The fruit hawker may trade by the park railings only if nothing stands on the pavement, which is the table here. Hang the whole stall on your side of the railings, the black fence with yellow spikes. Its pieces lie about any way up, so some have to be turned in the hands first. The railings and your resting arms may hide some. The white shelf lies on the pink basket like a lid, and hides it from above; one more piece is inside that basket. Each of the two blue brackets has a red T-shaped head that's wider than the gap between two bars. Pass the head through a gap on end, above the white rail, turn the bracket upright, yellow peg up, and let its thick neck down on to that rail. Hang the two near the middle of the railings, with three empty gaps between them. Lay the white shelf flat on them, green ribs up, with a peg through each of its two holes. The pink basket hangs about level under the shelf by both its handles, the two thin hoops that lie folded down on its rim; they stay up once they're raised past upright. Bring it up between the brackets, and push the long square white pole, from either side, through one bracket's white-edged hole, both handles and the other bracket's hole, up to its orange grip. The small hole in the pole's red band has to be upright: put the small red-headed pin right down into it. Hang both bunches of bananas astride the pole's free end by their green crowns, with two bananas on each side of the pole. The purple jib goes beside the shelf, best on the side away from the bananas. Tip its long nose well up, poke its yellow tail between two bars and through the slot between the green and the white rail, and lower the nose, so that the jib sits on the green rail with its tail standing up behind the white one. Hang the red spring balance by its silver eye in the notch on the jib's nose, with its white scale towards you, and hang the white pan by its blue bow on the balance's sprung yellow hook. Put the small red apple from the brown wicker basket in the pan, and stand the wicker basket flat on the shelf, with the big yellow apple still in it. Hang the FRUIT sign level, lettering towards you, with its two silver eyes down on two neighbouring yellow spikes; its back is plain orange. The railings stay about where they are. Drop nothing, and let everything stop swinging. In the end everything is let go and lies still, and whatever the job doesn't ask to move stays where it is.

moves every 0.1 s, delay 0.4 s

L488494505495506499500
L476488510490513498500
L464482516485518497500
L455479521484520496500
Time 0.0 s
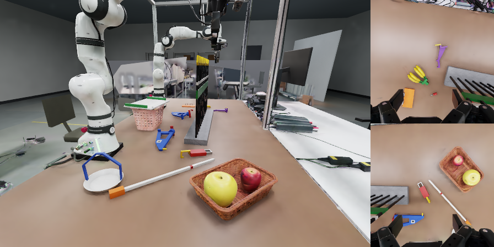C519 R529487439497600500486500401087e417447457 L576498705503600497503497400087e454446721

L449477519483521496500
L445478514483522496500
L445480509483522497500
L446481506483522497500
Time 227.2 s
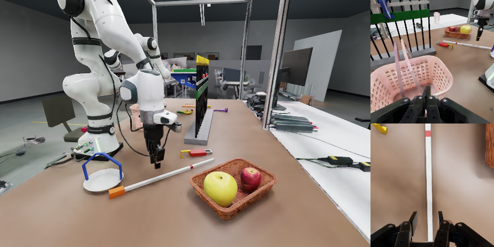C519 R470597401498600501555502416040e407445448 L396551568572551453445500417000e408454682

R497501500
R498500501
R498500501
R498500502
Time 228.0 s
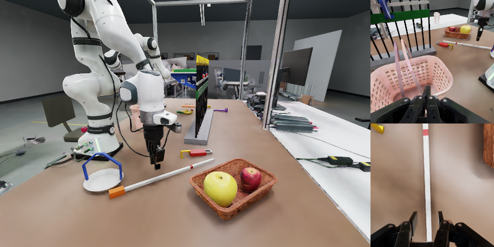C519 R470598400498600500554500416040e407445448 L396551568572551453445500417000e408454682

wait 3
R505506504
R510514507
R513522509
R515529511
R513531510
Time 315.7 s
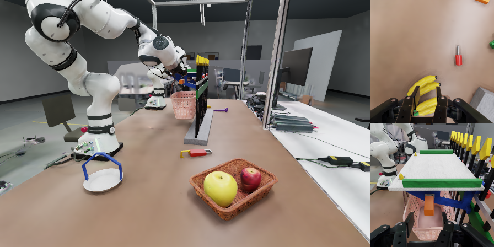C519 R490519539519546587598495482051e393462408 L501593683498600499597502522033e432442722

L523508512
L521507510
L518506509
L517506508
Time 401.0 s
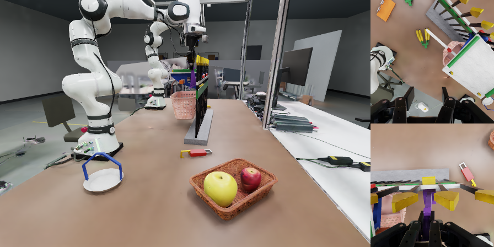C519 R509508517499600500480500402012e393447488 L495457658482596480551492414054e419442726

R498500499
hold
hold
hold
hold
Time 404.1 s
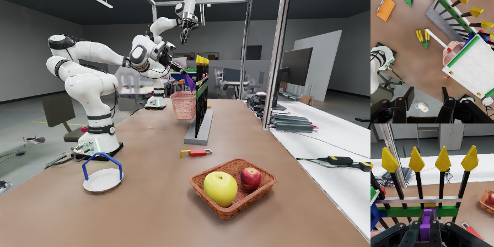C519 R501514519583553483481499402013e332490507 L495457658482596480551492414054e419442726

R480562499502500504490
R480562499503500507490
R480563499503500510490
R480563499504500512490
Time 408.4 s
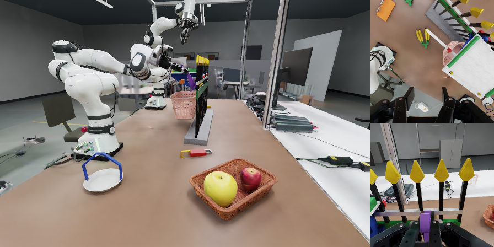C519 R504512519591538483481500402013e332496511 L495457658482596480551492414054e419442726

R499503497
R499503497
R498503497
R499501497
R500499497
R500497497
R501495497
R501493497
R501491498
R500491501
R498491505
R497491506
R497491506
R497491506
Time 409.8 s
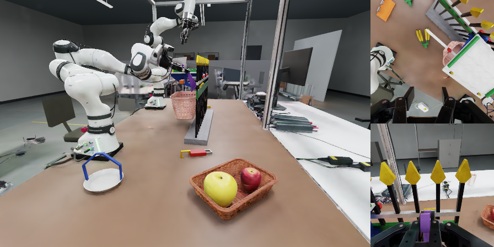C519 R505511516590539482480500402013e333495512 L495457658482596480551492414054e419442726

R497491506
R496493506
R496495506
R496498504
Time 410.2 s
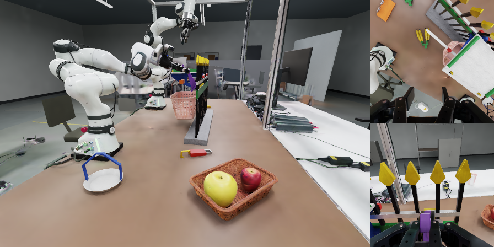C519 R505511516590539482480500402013e333495511 L495457658482596480551492414054e419442726

R497499502
R498499500
R499499498
R499499498
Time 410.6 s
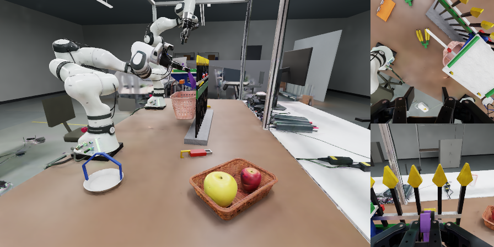C519 R505509517591539483481500402013e333494511 L495457658482596480551492414054e419442726

hold
hold
hold
hold
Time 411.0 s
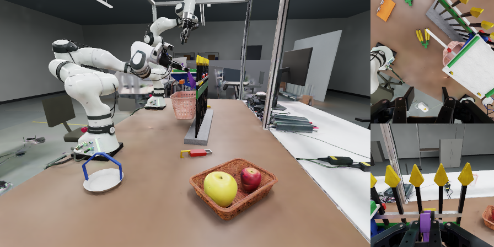C519 R504509518591539483481500402013e333495511 L495457658482596480551492414054e419442726

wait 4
R501500498
R503500498
R505501498
R507502498
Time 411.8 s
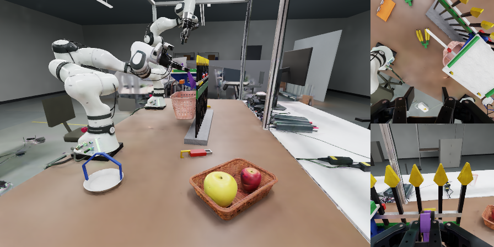C519 R504509518590539483481500402013e333495511 L495457658482596480551492414054e419442726

R508503497
R510505497
R510507498
R511509499
R510509500
R509508501
R508507501
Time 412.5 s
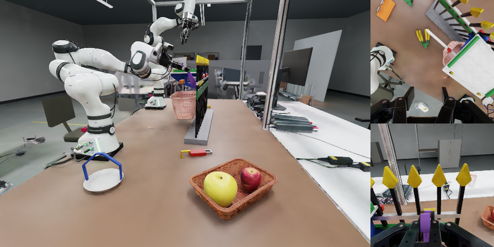C519 R505509517591538482480500402013e333496511 L495457658482596480551492414054e419442726

R507507501
R507507501
R505506502
R503504502
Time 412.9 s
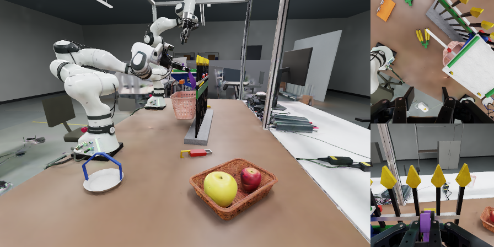C519 R506510516591537481480499402013e334495512 L495457658482596480551492414054e419442726

R501502503
R500501503
R499499503
R499498503
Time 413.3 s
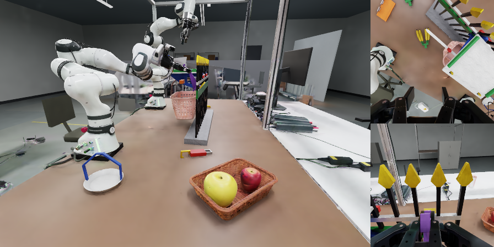C519 R507511516591538482480500402013e335493513 L495457658482596480551492414054e419442726

R499498503
R499498502
R499499501
hold
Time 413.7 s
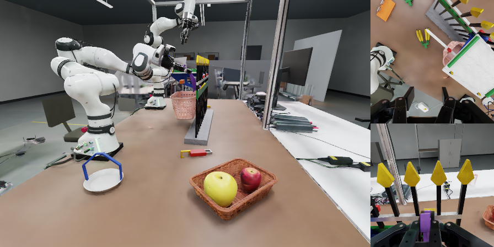C519 R508512516591538482480501402013e336492513 L495457658482596480551492414054e419442726

hold
hold
R497501500499500498490
R496502501498501496490
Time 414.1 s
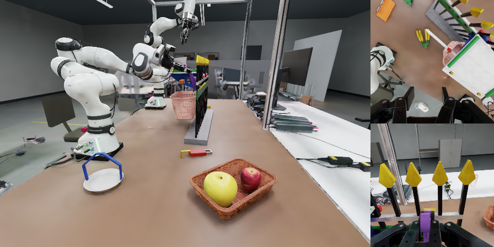C519 R508511517591538483481501402013e336492513 L495457658482596480551492414054e419442726

R495503501498501493490
R494502500497502492490
R493502498498502491490
R493503498499502490490
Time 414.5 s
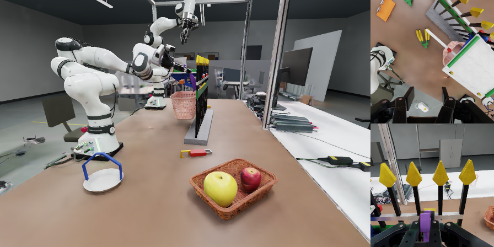C519 R508512517591538483481500402013e336493513 L495457658482596480551492414054e419442726

R493504497500502490490
R492504497500502491490
R492504497500502491490
R491504497500501492490
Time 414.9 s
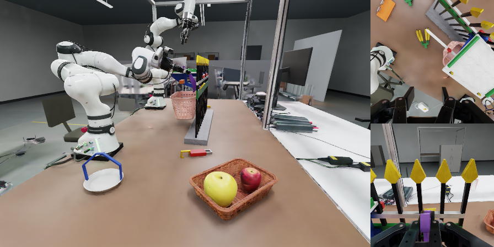C519 R506513519593533482482498402013e334498514 L495457658482596480551492414054e419442726

R491505497501501493490
R491506497501501495490
R491507497502501497490
R491508497502501498490
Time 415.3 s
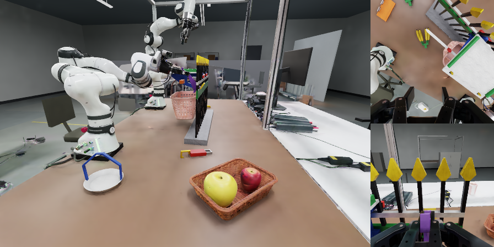C519 R505515519595525481481497402013e332505515 L495457658482596480551492414054e419442726

R490508496
R490509496
R490510496
R490511496
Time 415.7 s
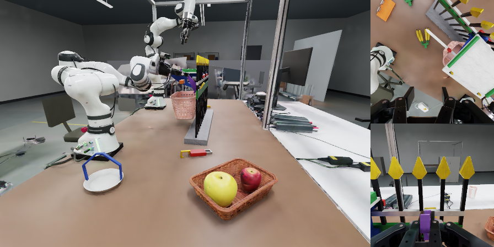C519 R504516519596522481481497402013e331509515 L495457658482596480551492414054e419442726

R490512496
R491512496
R491513496
R491513496
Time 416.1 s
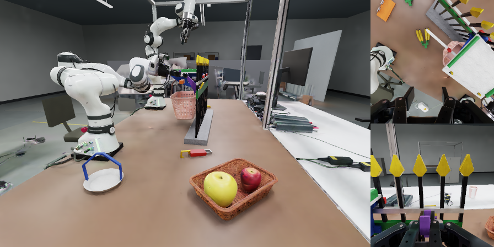C519 R502517520596521481481498402013e330511514 L495457658482596480551492414054e419442726

R492511496
R494509495
R495507495
R495506495502502501490
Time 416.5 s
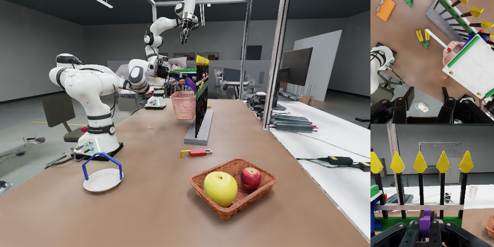C519 R501519520596520481481498402013e328513513 L495457658482596480551492414054e419442726

R495506495502502501490
R495506495502502501490
R496505495
R497504495
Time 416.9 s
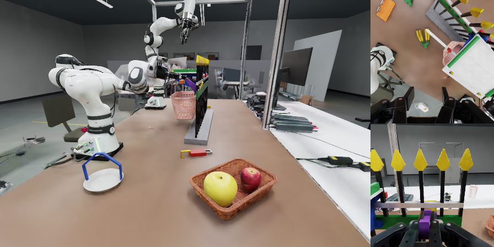C519 R500520520596520481482497402013e328514512 L495457658482596480551492414054e419442726

R498502496
R500501496
R501500497
R501499498
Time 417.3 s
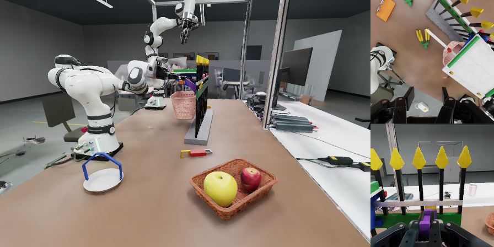C519 R499521520596521481481499402013e327515512 L495457658482596480551492414054e419442726

hold
hold
hold
R501499501
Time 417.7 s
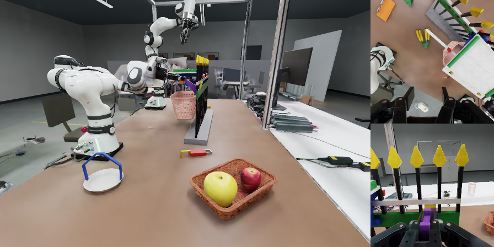C519 R499522519596521480480499402013e326515511 L495457658482596480551492414054e419442726

R501499501
hold
hold
R501499500
R501501501
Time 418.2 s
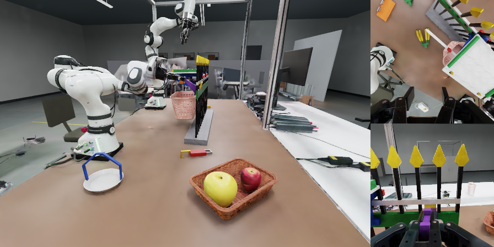C519 R499522519596521480480499402013e326515511 L495457658482596480551492414054e419442726

R500503501
R499506501501500499490
R498508501
R497510502
R497511502501499500490
R496512501e497499496
R495512501
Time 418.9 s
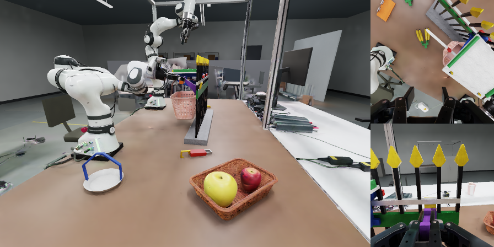C519 R499522519596521480480499402013e326516511 L495457658482596480551492414054e419442726

R495513502
R495513502
R495513502
R495514502
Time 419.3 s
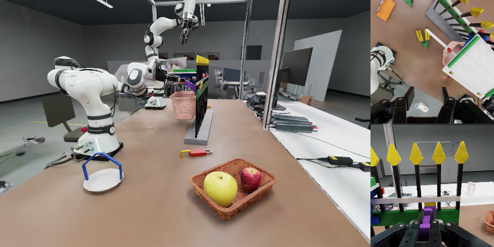C519 R499524519596521480479500402013e326517511 L495457658482596480551492414054e419442726

R496511502
R497509501
R498507501
R498506501
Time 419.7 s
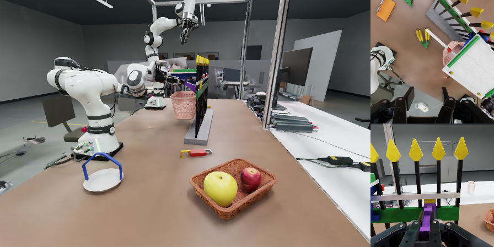C519 R498527519596521480479500402013e325518510 L495457658482596480551492414054e419442726

R498505501
R498505501
R498504501
R499503501
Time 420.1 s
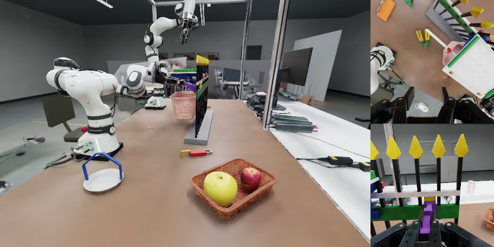C519 R498528519596521480479500402013e325518510 L495457658482596480551492414054e419442726

R499502501
hold
hold
hold
hold
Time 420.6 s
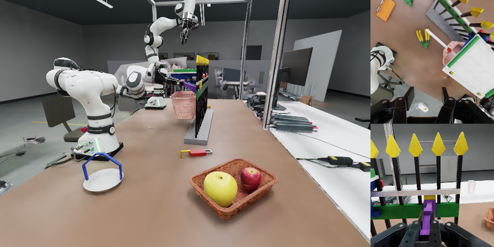C519 R497529519596521480480500402013e325519510 L495457658482596480551492414054e419442726

hold
hold
hold
hold
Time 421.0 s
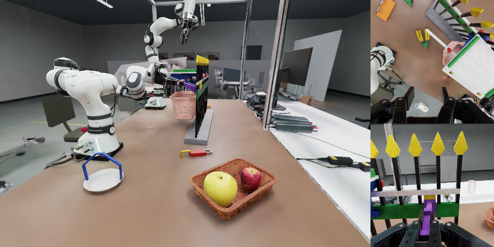C519 R497529519596521481480501402013e325518509 L495457658482596480551492414054e419442726

hold
hold
R500498501500500500525
R500498501500500500525
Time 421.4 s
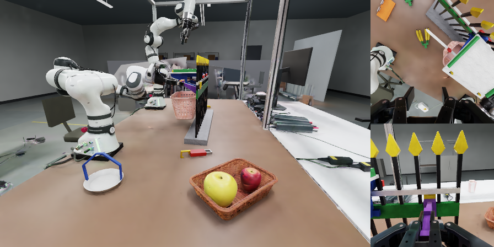C519 R497529519596521481480501402013e325518509 L495457658482596480551492414054e419442726

R500498501500500500524
R501498500500500500515
R501498499500500500505
R501498499
hold
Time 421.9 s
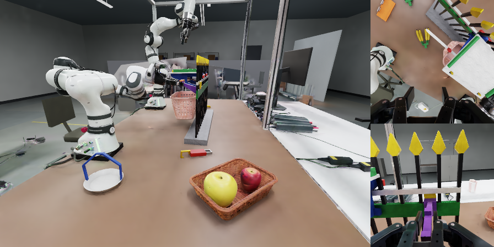C519 R497529520596521481481501402032e325517509 L495457658482596480551492414054e419442726

hold
hold
hold
hold
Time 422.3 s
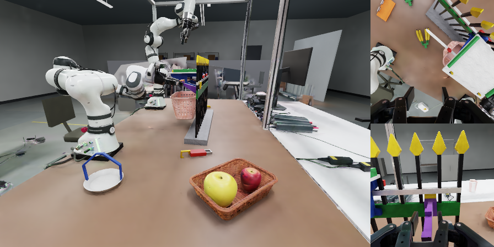C519 R497529520596522482481501402037e324517509 L495457658482596480551492414054e419442726

hold
R495498500
R489497502
R477495504
R468493505
R465491504
R467489501499502497500
R472488497499503496500e480527461
R479487494500504496500e485520468
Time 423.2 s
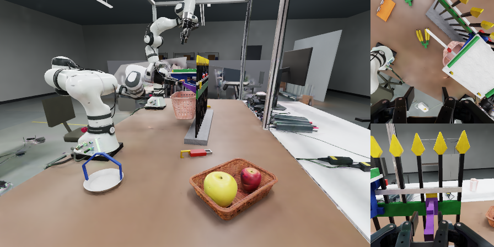C519 R495529521596523483482501402037e323518506 L495457658482596480551492414054e419442726

R483489493500504496500
R486491493501504497500
R487492494501504497500e493509481
R487492494501504497500e493507481
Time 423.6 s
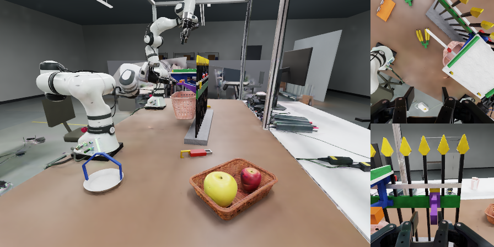C519 R486528524596524484484500401037e316523495 L495457658482596480551492414054e419442726

R487492494501504497500
R488494494501503498500
R491495493501503498500
R494495493501504498500
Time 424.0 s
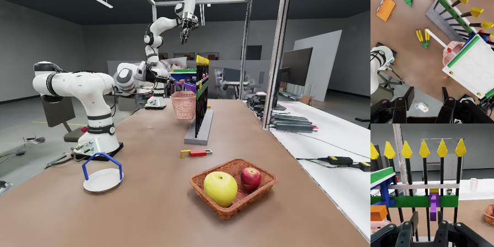C519 R482526524596523484484500401037e314524490 L495457658482596480551492414054e419442726

R496495492501504497500
R496495493501504497500e498506494
R496495495500503497500e498505494
R497496496
